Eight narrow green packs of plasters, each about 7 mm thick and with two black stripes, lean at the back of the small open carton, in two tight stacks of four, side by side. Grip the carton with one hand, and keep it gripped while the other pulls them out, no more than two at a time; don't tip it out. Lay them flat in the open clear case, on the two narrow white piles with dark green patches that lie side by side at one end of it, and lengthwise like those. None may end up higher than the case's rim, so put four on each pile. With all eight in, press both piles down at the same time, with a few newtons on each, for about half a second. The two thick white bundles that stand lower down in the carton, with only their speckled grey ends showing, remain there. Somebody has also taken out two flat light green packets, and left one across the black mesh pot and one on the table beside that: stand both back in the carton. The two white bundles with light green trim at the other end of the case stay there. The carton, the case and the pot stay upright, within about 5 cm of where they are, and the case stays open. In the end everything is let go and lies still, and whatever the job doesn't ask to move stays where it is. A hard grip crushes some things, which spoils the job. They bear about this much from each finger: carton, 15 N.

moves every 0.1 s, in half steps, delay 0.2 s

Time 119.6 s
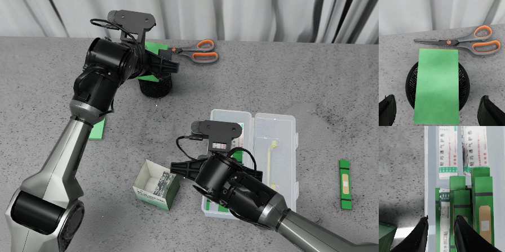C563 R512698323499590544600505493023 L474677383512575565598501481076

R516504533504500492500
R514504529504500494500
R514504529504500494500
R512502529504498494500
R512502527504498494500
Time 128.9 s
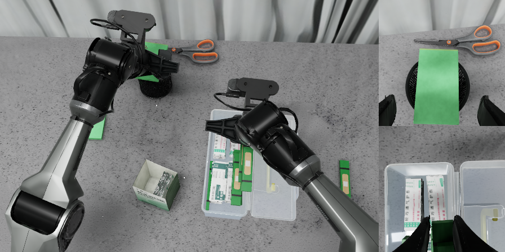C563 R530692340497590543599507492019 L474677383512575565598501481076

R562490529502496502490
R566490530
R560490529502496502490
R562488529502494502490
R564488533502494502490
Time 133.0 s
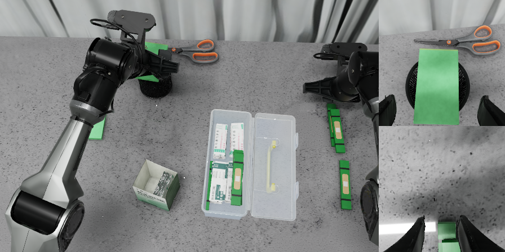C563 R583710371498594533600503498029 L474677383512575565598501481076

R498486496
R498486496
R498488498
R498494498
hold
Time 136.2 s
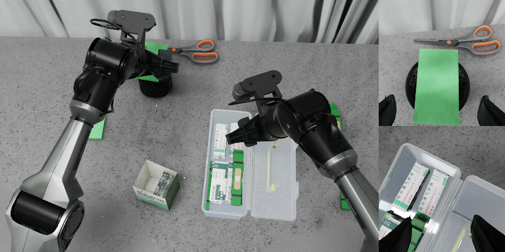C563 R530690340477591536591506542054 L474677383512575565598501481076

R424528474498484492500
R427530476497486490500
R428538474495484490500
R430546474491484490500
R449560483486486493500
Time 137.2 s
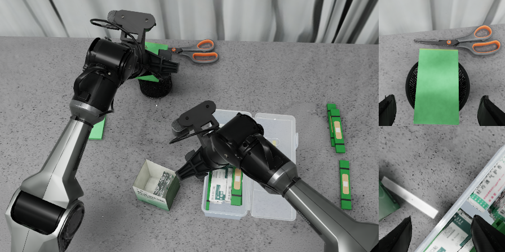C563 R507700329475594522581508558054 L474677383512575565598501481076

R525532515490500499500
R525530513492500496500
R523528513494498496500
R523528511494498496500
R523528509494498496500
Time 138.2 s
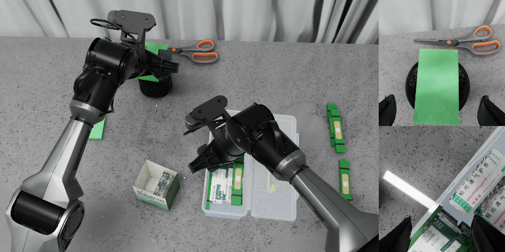C563 R513702333474595519581511557054 L474677383512575565598501481076

R520524507496500496500
R514524505494500496500
R506524504494500494500
R502526502494498494500
R498524502494498496500
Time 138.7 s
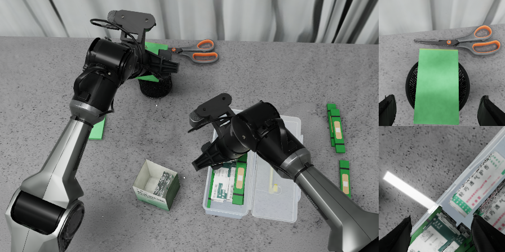C563 R515702334474595519581511557054 L474677383512575565598501481076

R498524502494498496500
R498526502494498496500
R500524500494498496500
R500524500494498496500
R500524500494498496500
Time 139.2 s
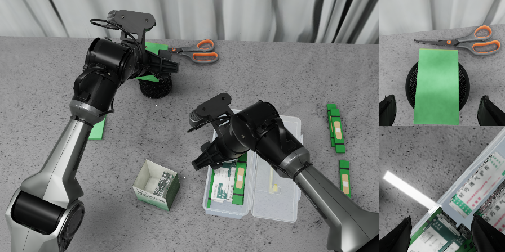C563 R515702334474595519581511557054 L474677383512575565598501481076

R500524500494498496500
R500520500496498496500
R502518498
R504514498
R504512498
R504512498
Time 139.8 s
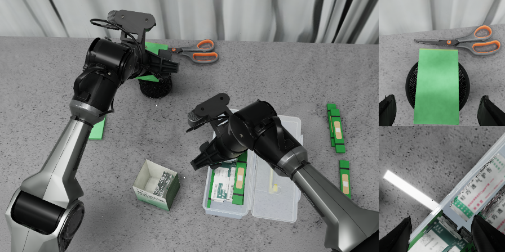C563 R514703335474595518581511558055 L474677383512575565598501481075

R500510498
R498508498
R494506496
R490500495
R488496493
R486492493
R484486493
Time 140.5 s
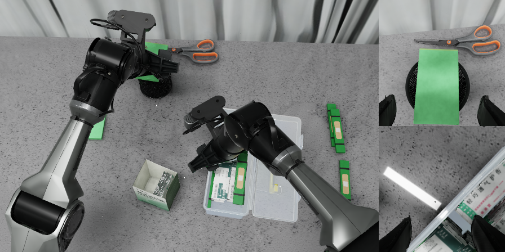C563 R513706334475596515580511559055 L474677383512575565598501481075

R488482495
R486478497504504504500
R484476497504504504500
R486476499506504504500
R488474501506504506500
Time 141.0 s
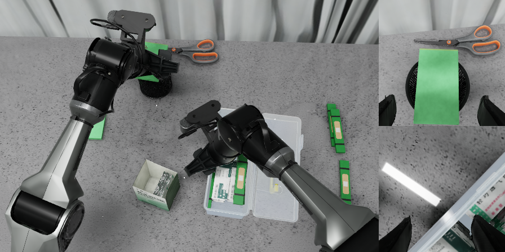C563 R511708332478597513581511558055 L474677383512575565598501481075

R492472502506504506500
R492472504506502506500
R492472504506502506500
R492472504506502506500
R494474502506502506500
R496478502506502504500
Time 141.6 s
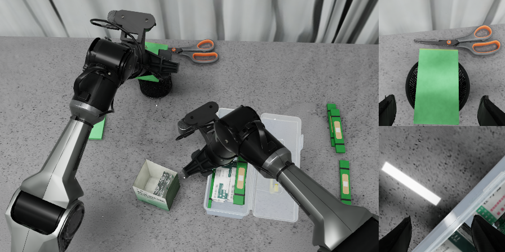C563 R510708332478597514581510558055 L474677383512575565598501481075

R496482502504502504500
R498490502
R500496502
hold
hold
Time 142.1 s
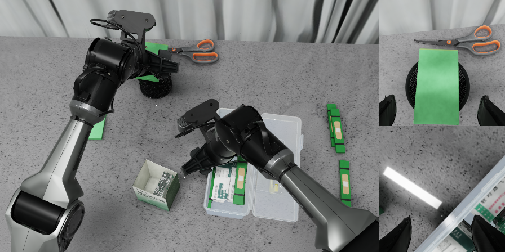C563 R510705332476596516581511557055 L474677383512575565598501481075

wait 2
R498504500508502500500
R496508500514504499500
R494514500518506501500
R494520498520506501500
R496516500514504499500
R498516502510502499500
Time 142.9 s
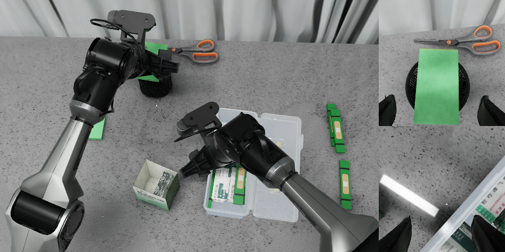C563 R509706332476594525583506556055 L474677383512575565598501481075

R500518504506502500500
R500516504
R500516500504500500500
R500514498
R500512492
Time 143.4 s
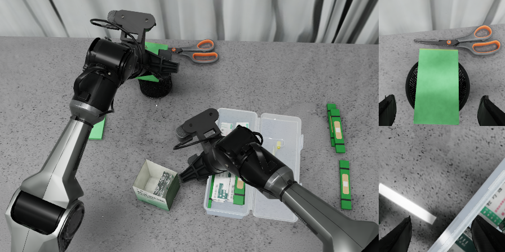C563 R508709331476593529584505555055 L474677383512575565598501481075

R499508488
R499506486
R499506486
R499506490
R500506494498500498500
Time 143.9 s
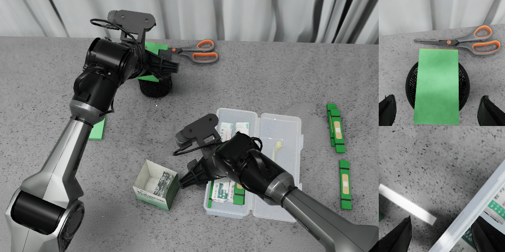C563 R508709329475592530584505555055 L474677383512575565598501481075

R502506504488500499500
R505504510480498497500
R505506512472498498500
R509512514468498498500
R509520510474498497500
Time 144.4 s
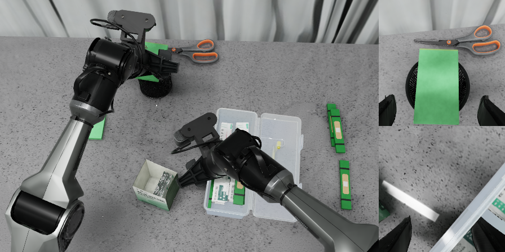C563 R507708329475594523583509555055 L474677383512575565598501481075

R506524504482498497500
R504522500490498499500
R504520498492498498500
R504520498494498498500
R504518494494500498500
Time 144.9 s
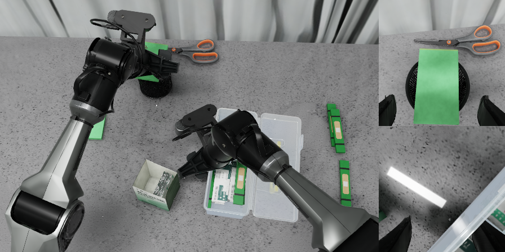C563 R508709330475596514583513554055 L474677383512575565598501481075

R502516492494500498500
R501516488494500498500
R499516484494500498500
R499516484
R499512486
R497510488
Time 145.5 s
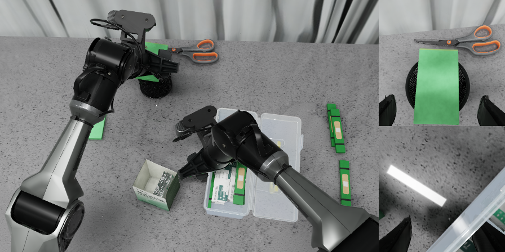C563 R508711330476596513583513554055 L474677383512575565598501481075

R499508490
R499508490
R500508492
R500506492
R500506492
R500504494
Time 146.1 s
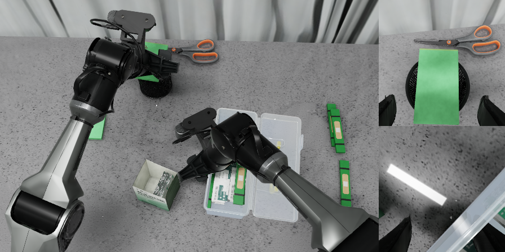C563 R508711329476596512583514554055 L474677383512575565598501481075

R500504494
R500502496
hold
hold
hold
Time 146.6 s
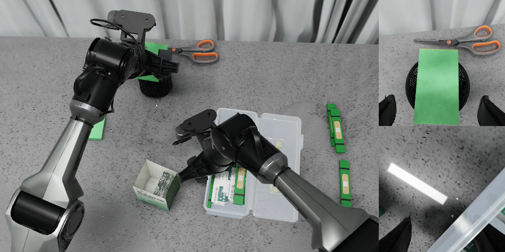C563 R508712328476596511583514554055 L474677383512575565598501481075

R500500502
R502500504
R504502508498500502500
R505502510
R502506508
R502510508
R502510506
R502510504
R500510502
R498508498
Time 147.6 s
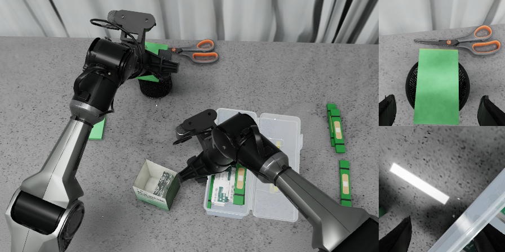C563 R508712328475596511583516554055 L474677383512575565598501481075

R498508496
R500506496
R500506496
R500504498
hold
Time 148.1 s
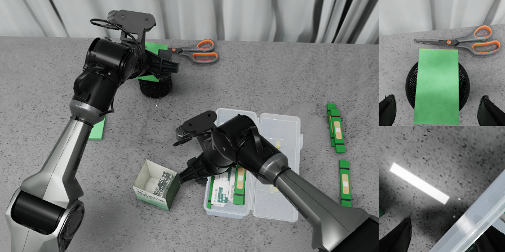C563 R508713328475596511583516554055 L474677383512575565598501481075

hold
R498502498
R498502496
R496500494
R496500494
R496496494
R498492496
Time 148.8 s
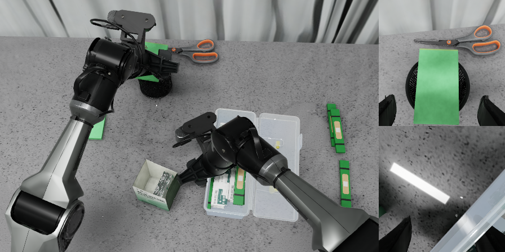C563 R507713327475596510583516553055 L474677383512575565598501481075

R498486494
R498480494
R498474494
R498470496502498500500
R498466498504498502500
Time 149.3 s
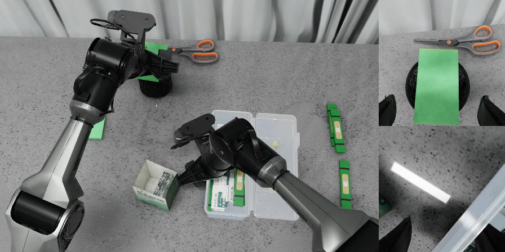C563 R507712325475596510583516553055 L474677383512575565598501481075

R498466500506498502500
R496466500508500502500
R496466500508500502500
R498466500508502502500
R500466504508504502500
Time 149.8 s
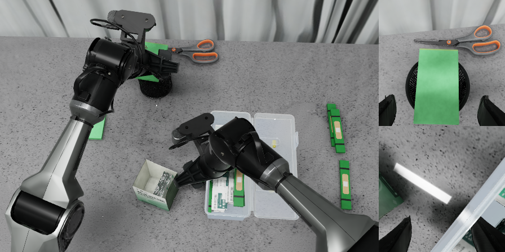C563 R506708324474596511583517553055 L474677383512575565598501481075

R500468504508510502500
R498468504506514502500
R498468506506522504500
R496468508504526506500
R497470510504532506500
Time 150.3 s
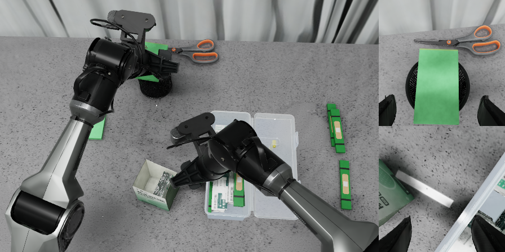C563 R504703322473595515586517549055 L474677383512575565598501481075

R497470512504534506500
R497474512502536508500
R497476514502536508500
R497480518502536508500
R495482520502536508500
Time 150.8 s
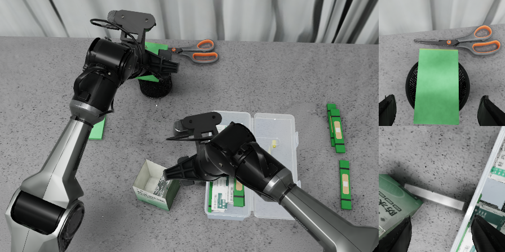C563 R503700321473594520594522525055 L474677383512575565598501481075

R505486522504524504460
R513490521504514502460
R519492521506504500460
R523494519506502500478
R523496519506500500500
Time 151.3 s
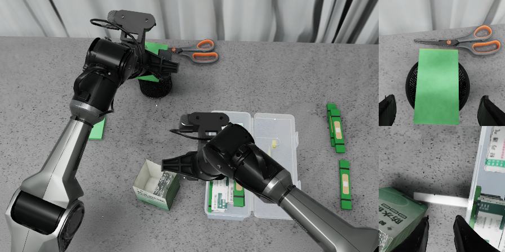C563 R502699321474594523596524511005 L474677383512575565598501481075

R519498519506500500500
R513496519506500500500
R511494517506500500500
R509490520508500500500
R511484521510500499500
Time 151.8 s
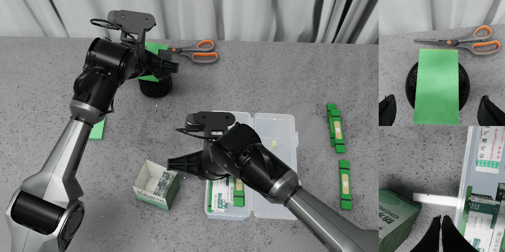C563 R505699321474594523597524510000 L474677383512575565598501481075

R511482523510500499500
R511478523512500497500
R511482523510500497500
R511484523510500497500
R509486522508500498500
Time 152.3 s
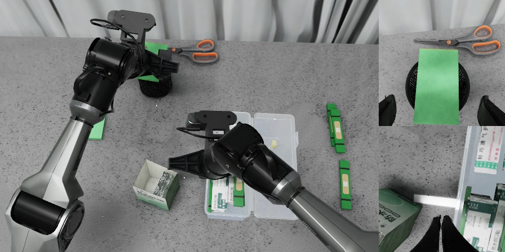C563 R505697322474593525596524510000 L474677383512575565598501481075

R509488520508500498500
R509488520508500498500
R509490520508500498500
R509490518506500498500
R507494512
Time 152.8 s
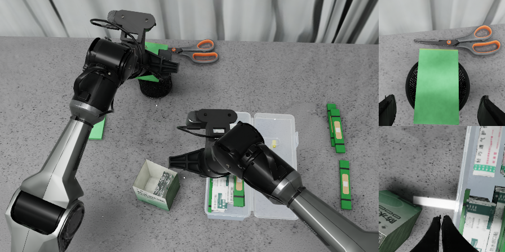C563 R506696323474593527597524511000 L474677383512575565598501481075

R502498506
hold
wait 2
R502502502502494498500
R502502502502488498500
R506504504506476494500
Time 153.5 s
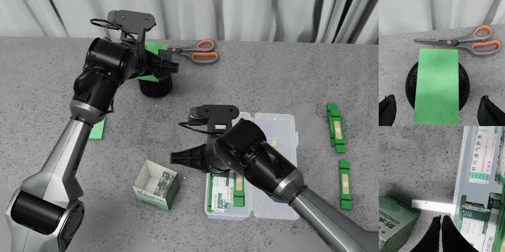C563 R506695324475592528597523512000 L474677383512575565598501481075

R510504503508466492500
R510506501509458489500
R510508501509456489500
R508506500509456489500
R508504500512456491500
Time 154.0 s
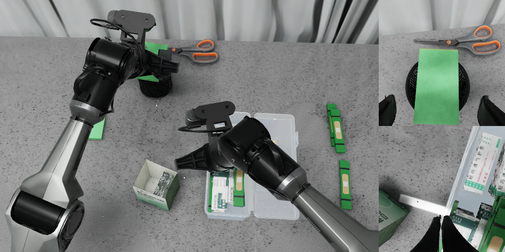C563 R509695326475593527592515535000 L474677383512575565598501481075

R508504500512454491500
R508504502512454491500
R506506502510454491500
R504506502510456491500
R502508502510456491500
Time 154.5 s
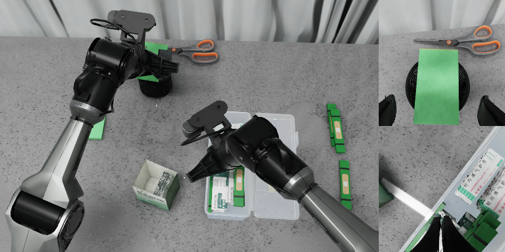C563 R512696328474593526579505561000 L474677383512575565598501481075

R500508502510456491500
R498508504508454492500
R498508504508454492500
R496510506508454492500
R496512506506456492500
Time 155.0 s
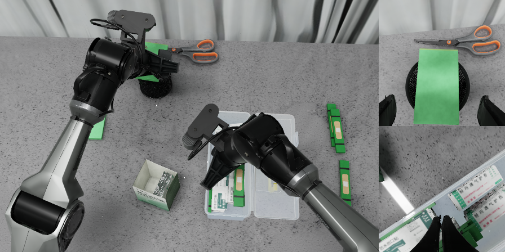C563 R514696331474593524552493585000 L474677383512575565598501481075

R494514506506456492500
R494512506506456492500
R494514504504458494500
R492516504502460494500
R492528502494468496500
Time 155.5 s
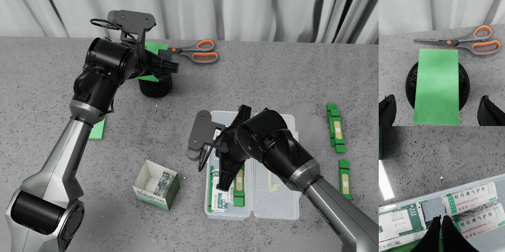C563 R515697334474594522524485596000 L474677383512575565598501481075

R490536499488474497500
R490532495488486499500
R490530493486492501500
R487526491486496503500
R489526491486496503500
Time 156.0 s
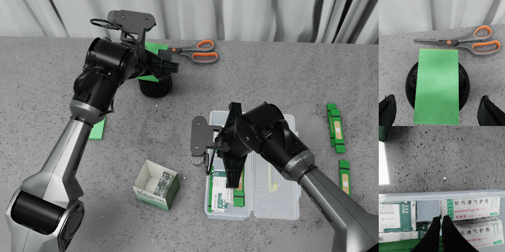C563 R514702336475596515503486599000 L474677383512575565598501481075

R489520489488498503500
R489518489488500503500
R489518489486502503500
R489520489486502503500
R491516486488502505500
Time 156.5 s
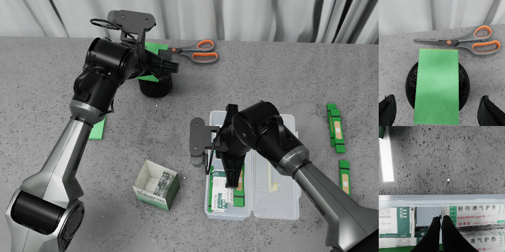C563 R514705337476597510501489599000 L474677383512575565598501481075

R491514486488502505500
R491514486488502505500
R491512486490502503500
R493510486490502503500
R491506486492502504500
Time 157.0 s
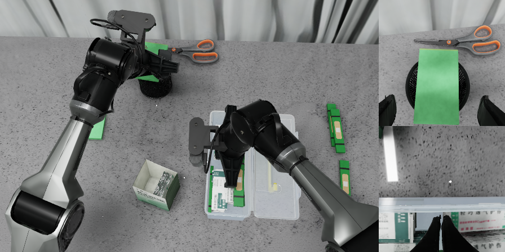C563 R514708337476597508501492600000 L474677383512575565598501481075

R493504486492502504500
R493504486492502504500
R491504486492502504500
R493504486492502502500
R497504490494500500500
R500504494
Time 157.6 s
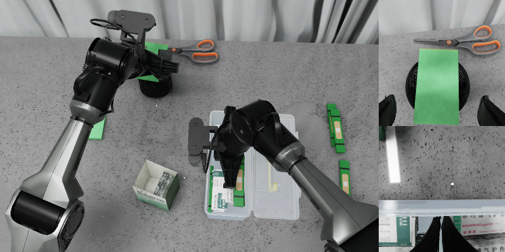C563 R513708336475597506501494600000 L474677383512575565598501481075

R498502496
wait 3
R496502498
R494506498
R492510498
R490512499
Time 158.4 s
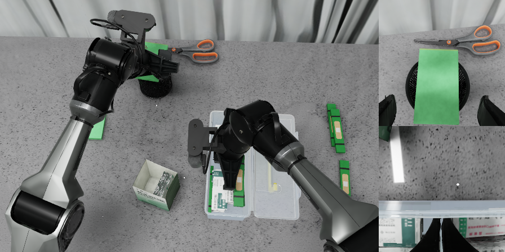C563 R513709335475597504502496600000 L474677383512575565598501481075

R492514498
R494516498502500498500
R496516498
R496516500
R498512498
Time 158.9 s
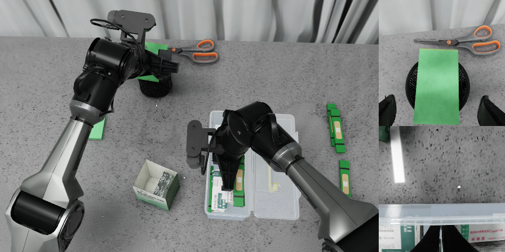C563 R512711335475597504502497600000 L474677383512575565598501481075

R498508496
R498506494
R500504494
R502500496504500498500
R504498498506500496500
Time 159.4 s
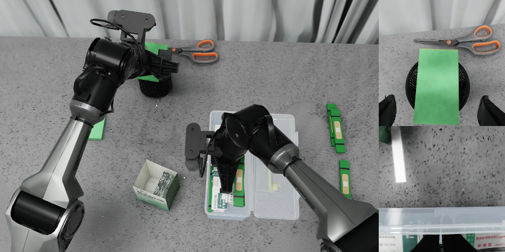C563 R512712334476597503503498600000 L474677383512575565598501481075

R506494498506500496500
R508494498508498496500
R510494497508498496500
R510494495508498494500
R508494496508498494500
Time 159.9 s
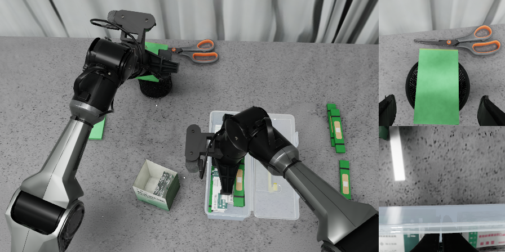C563 R513712334478597505503496600000 L474677383512575565598501481075

R508496496508498494500
R508498496506498496500
R506500496
R504500498
hold
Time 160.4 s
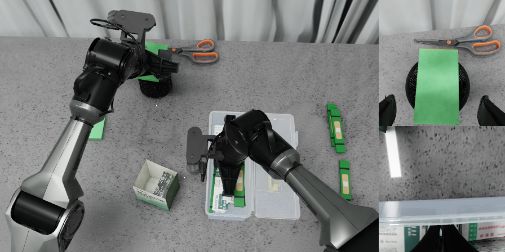C563 R514712333480598507503494600000 L474677383512575565598501481075

hold
hold
hold
hold
hold
hold
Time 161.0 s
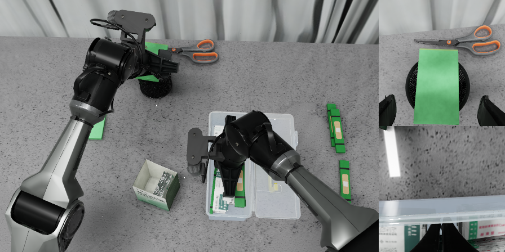C563 R514712333480598507503493600000 L474677383512575565598501481075

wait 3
R500498502
R500498504
R500488506
R498480508500502502500
R500468506
R500462504500504506500
R500466502498514506514
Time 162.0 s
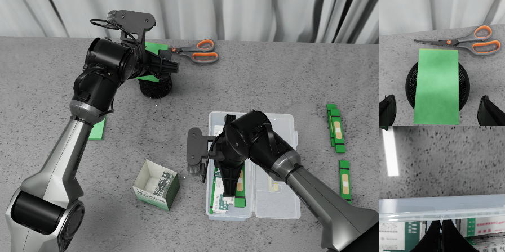C563 R514711333481598508502492600000 L474677383512575565598501481075

R500470502496526508511
R500480504495540510507
R500486506493546510500
R498490506493550512500
R498492506491550513500
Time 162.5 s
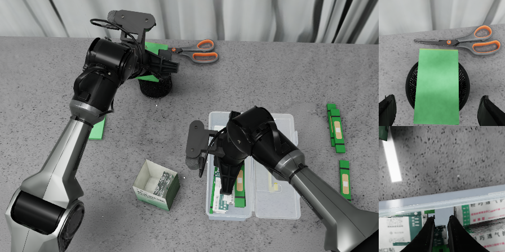C563 R515706333479597510519494598011 L474677383512575565598501481075

R498490506493550512500
R498492508493552512500
R498492508493552512500
R498494508493552512500
R498494508493550512500
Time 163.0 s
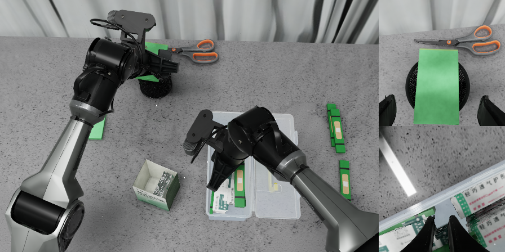C563 R515706332478597512551501586011 L474677383512575565598501481075

R498494508493550512500
R498496508493550512500
R498496506493550512500
R498498506491550513500
R496498506491550513500
